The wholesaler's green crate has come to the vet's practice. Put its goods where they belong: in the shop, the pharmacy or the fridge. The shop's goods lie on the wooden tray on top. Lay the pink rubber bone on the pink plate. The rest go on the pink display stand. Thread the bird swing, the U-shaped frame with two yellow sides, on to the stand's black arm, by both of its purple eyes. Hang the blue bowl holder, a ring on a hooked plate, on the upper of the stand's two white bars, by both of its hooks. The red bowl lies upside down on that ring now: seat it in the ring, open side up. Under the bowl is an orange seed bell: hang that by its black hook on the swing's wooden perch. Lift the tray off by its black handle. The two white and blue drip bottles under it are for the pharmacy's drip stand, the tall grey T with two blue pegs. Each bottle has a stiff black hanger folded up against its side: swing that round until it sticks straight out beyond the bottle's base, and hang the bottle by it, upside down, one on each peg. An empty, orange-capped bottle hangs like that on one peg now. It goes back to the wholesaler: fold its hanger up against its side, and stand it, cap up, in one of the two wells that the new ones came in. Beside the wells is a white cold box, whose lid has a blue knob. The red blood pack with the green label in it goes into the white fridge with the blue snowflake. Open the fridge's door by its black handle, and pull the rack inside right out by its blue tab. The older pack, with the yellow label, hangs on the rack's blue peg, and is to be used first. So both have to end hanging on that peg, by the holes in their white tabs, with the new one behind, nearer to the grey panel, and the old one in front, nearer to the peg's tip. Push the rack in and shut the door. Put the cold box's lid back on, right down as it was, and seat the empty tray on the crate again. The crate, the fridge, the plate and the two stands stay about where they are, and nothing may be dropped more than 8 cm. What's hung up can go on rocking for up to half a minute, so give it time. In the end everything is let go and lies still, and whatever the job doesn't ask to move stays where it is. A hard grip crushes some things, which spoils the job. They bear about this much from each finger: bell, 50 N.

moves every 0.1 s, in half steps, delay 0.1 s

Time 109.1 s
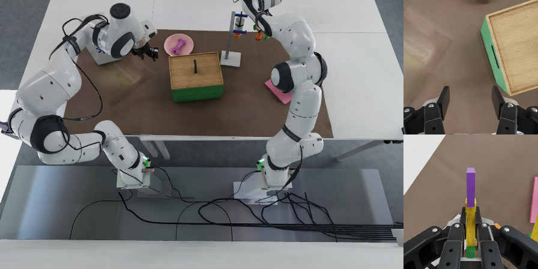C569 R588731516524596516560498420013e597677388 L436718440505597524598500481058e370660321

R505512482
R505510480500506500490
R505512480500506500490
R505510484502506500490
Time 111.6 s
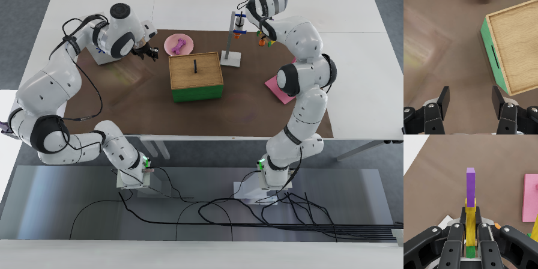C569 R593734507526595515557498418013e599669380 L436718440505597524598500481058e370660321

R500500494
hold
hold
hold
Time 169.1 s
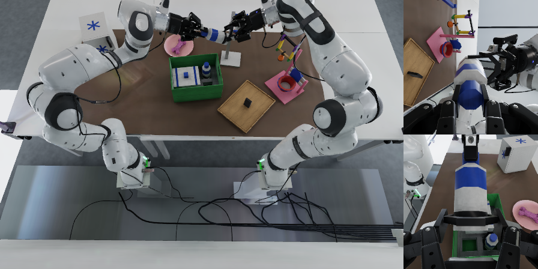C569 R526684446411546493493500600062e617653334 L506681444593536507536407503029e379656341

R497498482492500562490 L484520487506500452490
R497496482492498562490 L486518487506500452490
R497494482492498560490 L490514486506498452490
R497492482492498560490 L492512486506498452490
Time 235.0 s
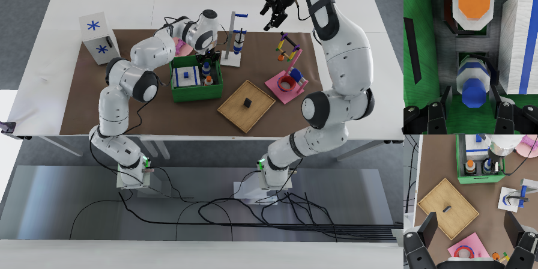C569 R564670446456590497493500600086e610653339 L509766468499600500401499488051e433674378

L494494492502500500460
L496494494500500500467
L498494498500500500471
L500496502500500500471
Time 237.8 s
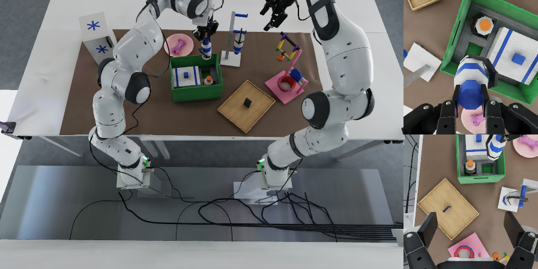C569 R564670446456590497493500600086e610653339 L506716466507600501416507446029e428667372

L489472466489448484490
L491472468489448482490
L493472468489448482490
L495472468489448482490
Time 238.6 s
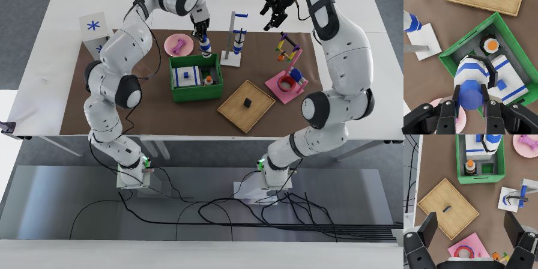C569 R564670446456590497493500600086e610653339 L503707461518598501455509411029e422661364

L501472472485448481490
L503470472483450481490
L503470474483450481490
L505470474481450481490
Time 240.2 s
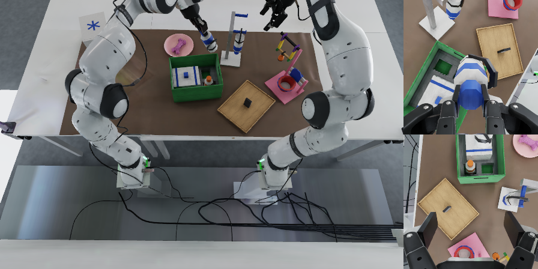C569 R564670446456590497493500600086e610653339 L504688451542591502556475421029e413655351

L517466475471454479490
R472498497 L517464477471456479490
R446498496 L517464477471456479490
R422496495 L519464477471456479490
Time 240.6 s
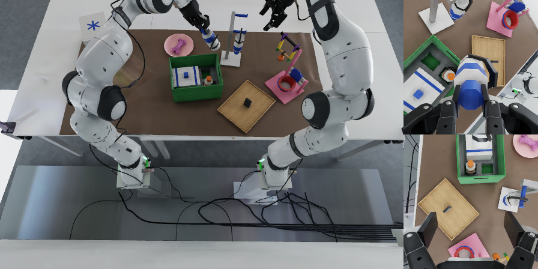C569 R563670446456590497493500600086e610653339 L506684449548588501571462441029e412655349

R408496497 L519464477471456479490
R406498501 L519464477469456479490
R406500505 L519462477469456479490
R436500510 L515472481477470483490
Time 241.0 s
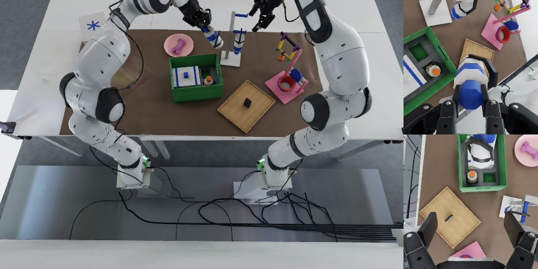C569 R550670444456590497493500600086e608653339 L507679447554584502579450466029e411654347

R440500512 L513474484481472485490
R446496512 L515476483481474485490
R444494512 L515476481481474483490
R456492514 L515480483486482487490
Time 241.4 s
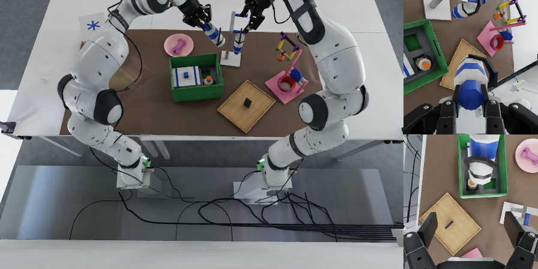C569 R540670443456590496493501600086e606653340 L509675446558581503581443486029e410654345

R460492513 L513482484488484486490
R465492515 L513484484490486486490
R465492515 L515484485490486486490
R467494515 L513484486490488488490
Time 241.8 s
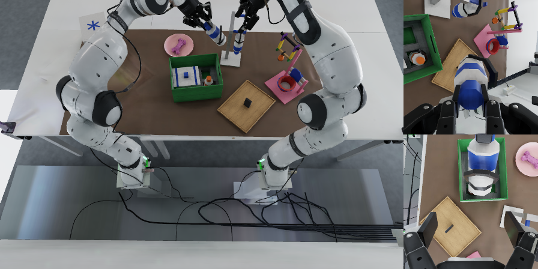C569 R536670442456590496493501600086e605653341 L509674445560580504580441494029e409653344

R469494515 L513484486490490488490
R469494515 L513484486492490488490
R471494515 L514484488492490488490
R471494515 L512486488492492490490
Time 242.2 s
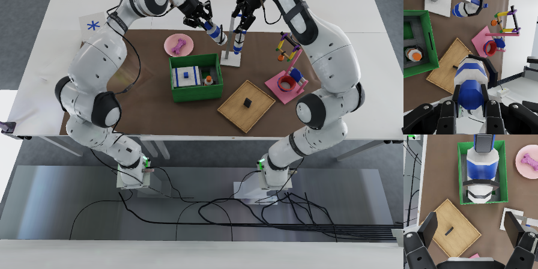C569 R533670442456590496493501600086e605653342 L510673445561579504579439502029e409653343

R479494517 L512488488494494490490
R483494517 L512490488496498490490
R487494516 L512490488498500490490
R489494516 L510492490498500492490
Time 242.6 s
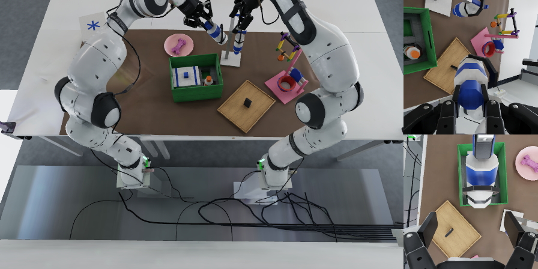C569 R531670442456590496493501600086e604653343 L510672444561579505579438505029e409653342

R489494514 L510490490498500492490
R489494514 L508492492498500494490
R491494514 L504496494
R494498512 L502498496
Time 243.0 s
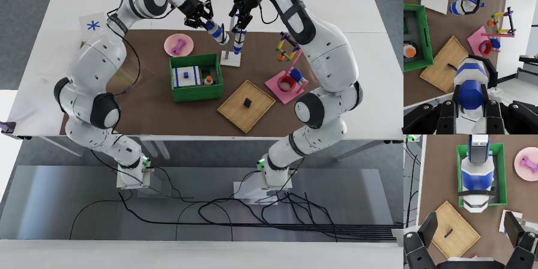C569 R530669443456590497493500600086e603653343 L511671443564577504577436506029e408653342

R500498508
R504500504
R506500500
R506500496
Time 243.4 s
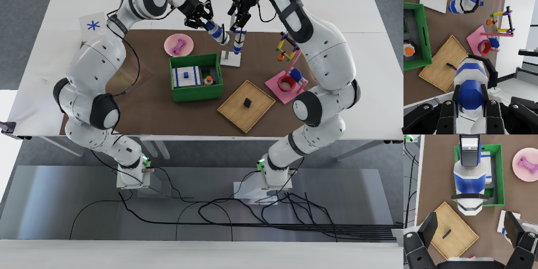C569 R529669445456590497493500600086e602653345 L511671443564577504576436506029e408653341

R504500494
R502500494
R502500494
R502500494
R504500494
R504500494
R504500494
R502500496
R502500496
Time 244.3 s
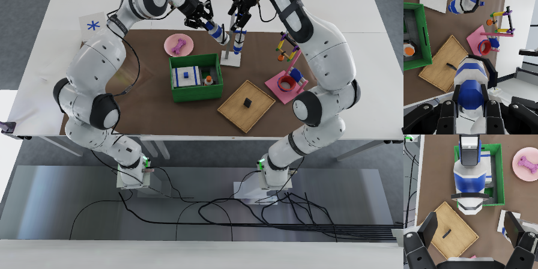C569 R529669445456590497493500600086e602653345 L511671443564577504576436506029e408653341

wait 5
R490524498
R480546497496500500500
R470566495
R462576495496500500500
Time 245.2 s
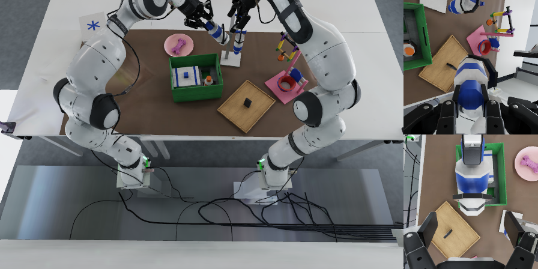C569 R529672444457590496493501600086e603653344 L511671443564577504576436506029e408653341

R464568495
R468558493
R478534495
R488516494
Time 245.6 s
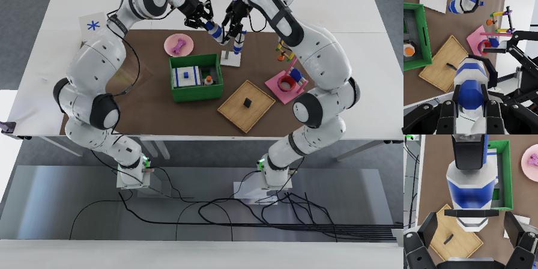C569 R523684444458590493493504600086e602653344 L511671443564577504576436506029e408653341

R494502496
R496496498
R494496500
R494500502
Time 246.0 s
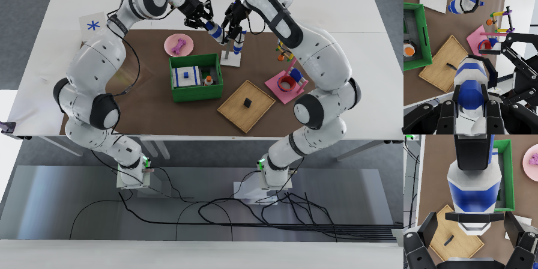C569 R524684443457590493493504600086e602653343 L511671443564577504576436506029e408653341

R494502502502500502460
R496502500502500502460
R498500500500500500460
R500500500500500500460
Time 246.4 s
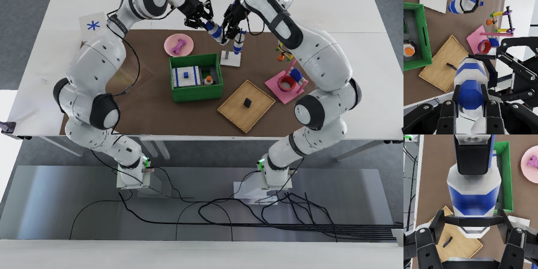C569 R523684443456590495493503600066e603653342 L511671443564577504576436506029e408653341

R500500496500500500460
R500500496500500500460
R500500496500500500460
hold
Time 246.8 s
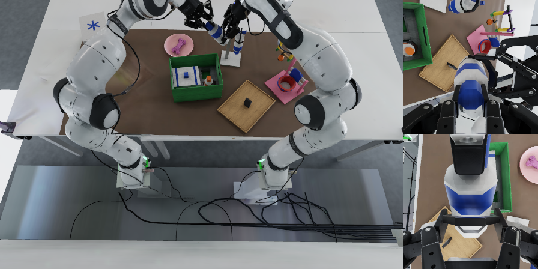C569 R523684443456590495494502600062e603653342 L511671442564577504577436506029e408653341

L500498504
L500498504
L500498504
R502500498498500508490 L496502504502500492490
R502498498499500518490 L492506504502500486490
R504498498497500534490 L486512502503498472490
R504500496496498546490 L478520499503496462490
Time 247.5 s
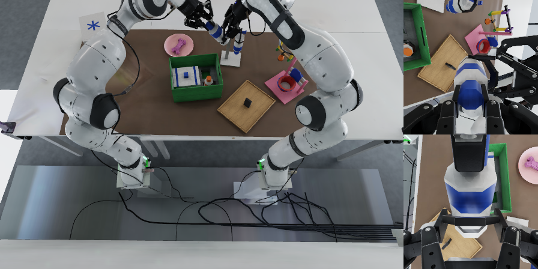C569 R523683444453588496495502600062e604653341 L511671443566575503575434505029e408653341

R502502490496498554490 L474524491505494458490
R499502484496496556490 L469528485504494456490
R497504480496496558490 L469528481504494456490
R497504480494498558490 L471528481504492456490
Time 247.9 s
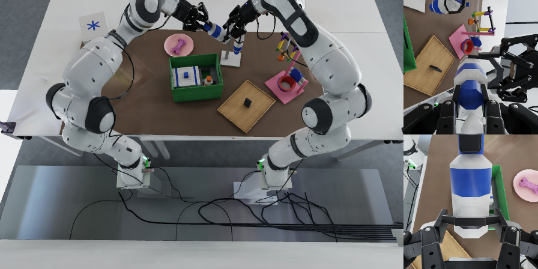C569 R525683446432573495495502600062e609652336 L509674445580559503559420504029e404652336

R499504480494498556490 L475530481504492456490
R501504482496498556490 L477530481504492456490
R501502482496498556490 L479528483504494456490
R499502484496498556490 L481528483504494456490
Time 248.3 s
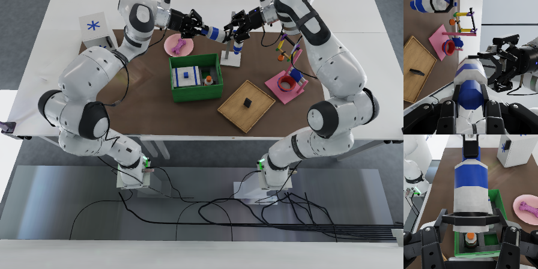C569 R526684445413550494495503600062e613652332 L506679444592540505539408504029e400652331

R499502484496498554490 L483526483504494456490
R499500484496498554490 L483526483504494456490
R499498484496496556490 L487524480504496456490
R499496482496496558490 L487522478504496456490
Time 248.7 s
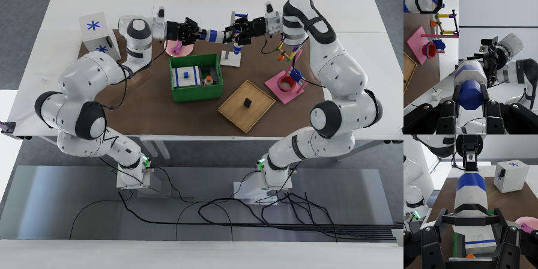C569 R527685445403524496496503600062e615653332 L505684445598518507518402503029e398653330

R497496484496496558490 L489520478504498456490
R498498488496496556490 L489522482504498456490
R498500494496496556490 L494524488504498456490
R498502498496496552490 L496524492505498458490
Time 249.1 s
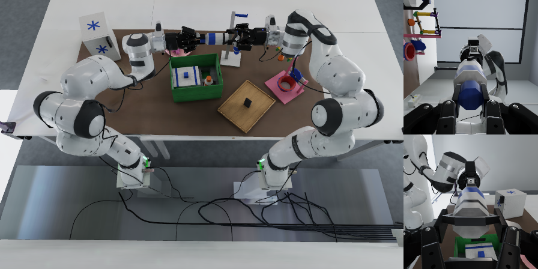C569 R527685443400495496496502600062e616653333 L504688442600496509496400502029e397653332

R498502502495496540490 L498518498505500468490
R498502504495496534490 L500516500505500472490
R498496504497494532490 L500510500505498472490
R498494504497494532490 L502508498505498470490
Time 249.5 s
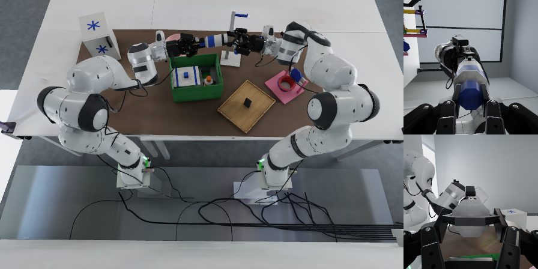C569 R528687443404474497496502600062e614653338 L504692442598480509480402501029e399653336

R498496502497494528490 L500508498503498476490
R498500504497496528490 L500508498503498476490
R498500504497496530490 L500504500503498474490
R498500504499496524490 L500500498501498478490
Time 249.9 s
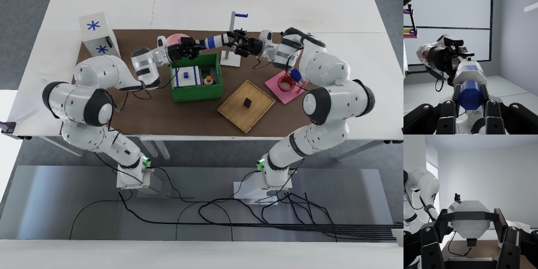C569 R528686443409459497495504600062e611653343 L505695442595469509469405499029e402653341

R496502506500496514490 L498496500501498484490
R496500506502498508490 L498490500500500488490
R494496504502498506490 L496482498500500490490
R496492504502496504490 L496480496500500490490
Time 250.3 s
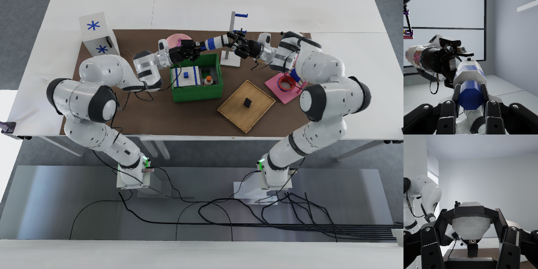C569 R528687443411455497495504600062e609654346 L505697442594466509466406498029e403653344

R496494502 L498480496498500490490
R496498504 L498484496498500492490
R494502504 L496488498498500494490
R494504504 L496490498
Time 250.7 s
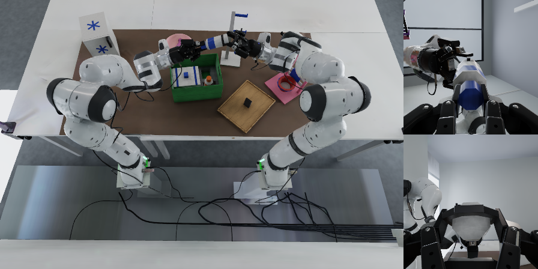C569 R528686443412453497495504600062e609654346 L506696442593464509464407498029e403653344

R494506504 L496490498
R494508506 L496492498
R494508506 L496492498
R494508506 L496492498
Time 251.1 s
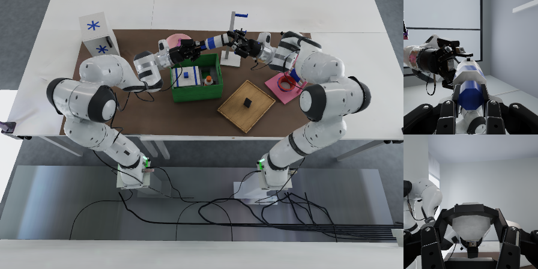C569 R528685443412453497494504600062e609654346 L506695442593463509463407498029e403653344

R496510506 L496494498
R496510506 L496494498
R496512506 L498496498
R496512506 L498496500
R496512506 L498496500498500498531
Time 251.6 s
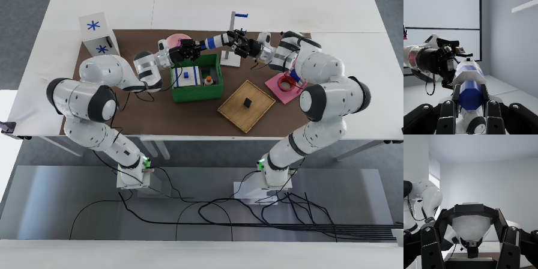C569 R528685443412453496494503600062e609654346 L505695442592463509463407498029e403653344

R496512506 L498496500498500498531
R496512506 L498496500498500498531
R498512510 L504510494500502506522
R500508512 L510520490502502508509
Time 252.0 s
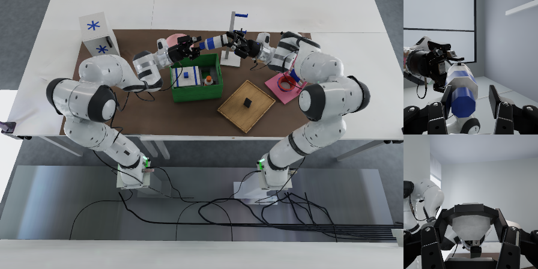C569 R527686442412452496493504600062e609654347 L504692443591459510459409499056e403653344

R502500512 L510522490502502510500
R502498510 L512522490502502510500
R502498510 L512520490502502510500
R502498508 L508516490502502508500
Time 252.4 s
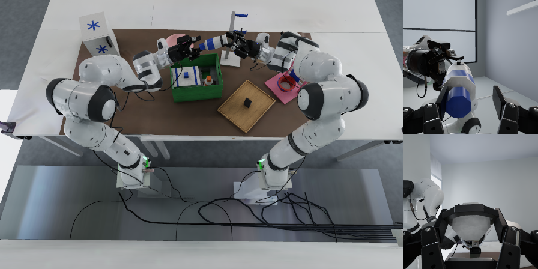C569 R527686443412453495493504600062e608654348 L504693443591461510461408499060e403653344

R502498504 L504510494
L500506498
hold
L472510497
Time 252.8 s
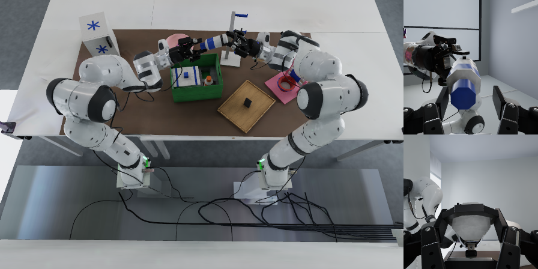C569 R528686444412453495493503600062e608654348 L505694442592463509463407499060e403653344

L446520496
R518498503501500484490 L422524497500498502500
R538498511503500468490 L406524497498498504500
R559492518503500458490 L400514502496500510478
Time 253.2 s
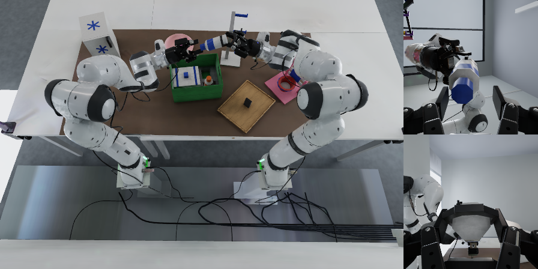C569 R528688444409458494493503600062e608654347 L499698443594466509466406498060e402653343

R571478520500500454490 L400504506495502514478
R575474517500500452490 L402492513491502520480
R571478516500500452490 L407490521489502526500
R569486516500500452490 L413488529487500530500
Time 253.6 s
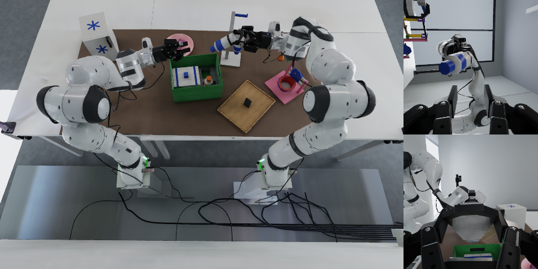C569 R538689448402484493493502600062e612653343 L484701445597477509477403499038e398653339

R565492518498500452490 L417484535487500532500
R565504520496502452490 L419486539487500532500
R567514524496504452490 L421488541487500532500
R567528524496506454490 L421492543487500534500
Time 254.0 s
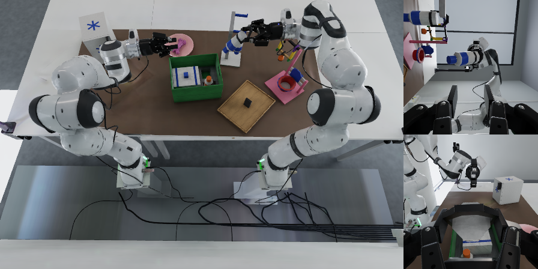C569 R550690451401515494494502600062e615653339 L469699450599498511497400503038e394653333

R567538522494510456490 L422494545487500534500
R563550520495512460490 L422494545487500534500
R559556518495514464490 L422498545485500535500
R555558514495514466490 L424502545485500535500
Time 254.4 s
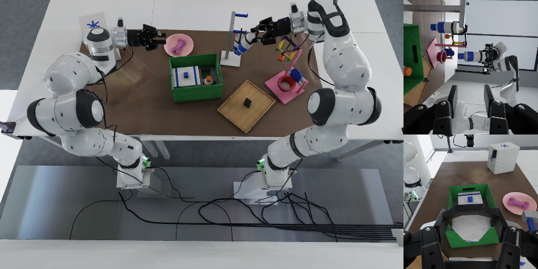C569 R560697455407536498499503600062e615653338 L457698455598515512515401506038e394653332

R550560512493514468490 L424508549485500535500
R549556516493514470490 L426516551483502535500
R547556520495514472490 L426522553483502535500
R543554530495512474490 L426526553481502535500
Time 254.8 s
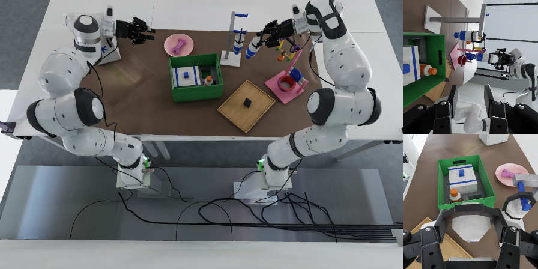C569 R569707460416554505507503600062e615653338 L443698460593535514534406509038e394653333

R539556541495512476490 L426528553481504535500
R532554557493510482490 L426526551481504535500
R527550571493508484490 L424526549481504535500
R519542583492504488490 L424528549479502535500
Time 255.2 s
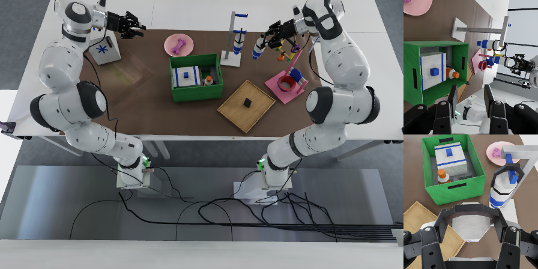C569 R577715466424564510514501599062e613653342 L429699467583555514553416513038e395653340

R515536594492502490490 L424528547479502535500
R509530598494502494490 L424530547479502535500
R505522598494500500490 L426532545479502535500
R499516598494498504490 L426534545479500535500
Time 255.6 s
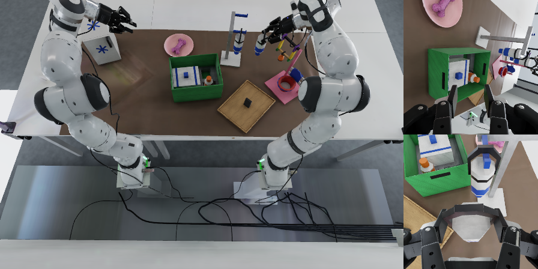C569 R580719478428569511516501599062e610655353 L417701472572568513566427517038e396654346

R498510600494498508490 L426538545479500535500
R498508602496498508490 L424540545479500535500
R496508602496498508490 L423542543479498537500
R494508602498498508490 L423544543479498537500
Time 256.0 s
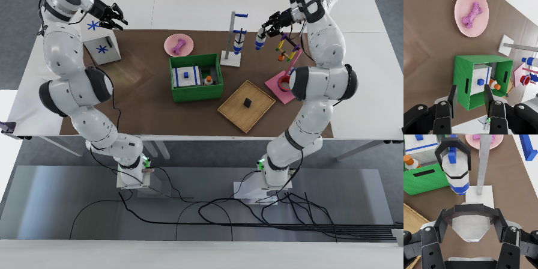C569 R582723493429570511517502599062e607662369 L402703479555582512580443521038e397656355

R492506602498498508490 L425546543479498537500
R477506599496498508490 L425548541479498535500
R465504597496498508490 L425550541479496535500
R437502578496498508490 L423550541479496535500
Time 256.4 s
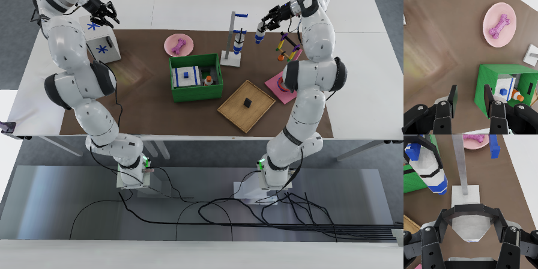C569 R583725505429569511517501599062e606669380 L391706484541591511588458524038e397658362

R412498561496496508490 L425550541479496537500
R423494537496496508490 L425552539479496537500
R443488520496498508490 L427554539481494535500
R464486509496500508490 L429562537481494535500
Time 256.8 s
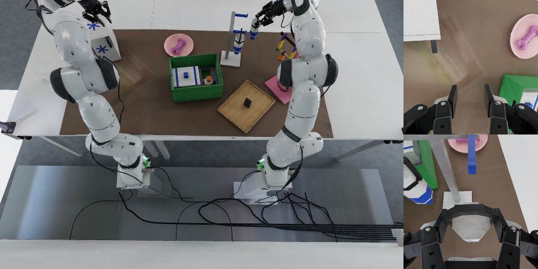C569 R576726514429570510515502599062e604676389 L378710489522597508593476527038e398662370

R474484503498500508490 L429570537481494533500
R476486501498500508490 L453560528485494523500
R476488501496500508490 L467568525487494518500
R480492499496500506490 L477574521489494514500
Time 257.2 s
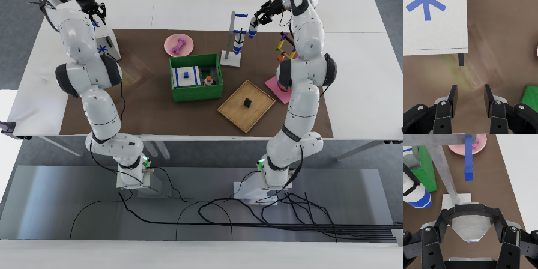C569 R574725515428569510516502599062e604677389 L368715493508600505595491529038e398665377

R486496500 L481576517488496512500
R492500500 L490566510488496508500
R496502502 L498566502490496504500
L502564498490496502500
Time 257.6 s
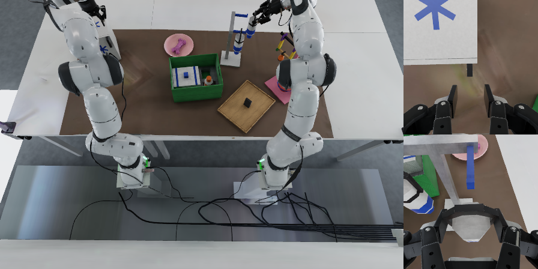C569 R572724515426567509515504599062e604677390 L365720496502600504595497529038e399667380

L506564494490496502500
L508564492490496500500
L512562492490498500500
L514560492490498500500
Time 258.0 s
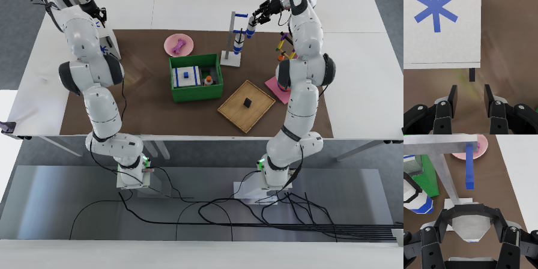C569 R572725515427567509515504599062e604678390 L363724497501600504595497530038e399667380

L514560490490498500500
L514558490490498500500
L514552490490498500500
L514546490490498500500
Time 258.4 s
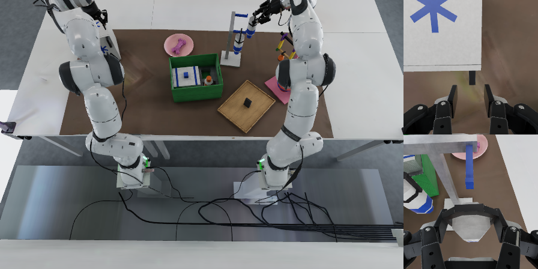C569 R572725515427567509515504599062e604678390 L363727497501600504595497530038e399667380

L514540490490498500500
L512538490490498500500
L512538490490498500500
L512538490490498500500
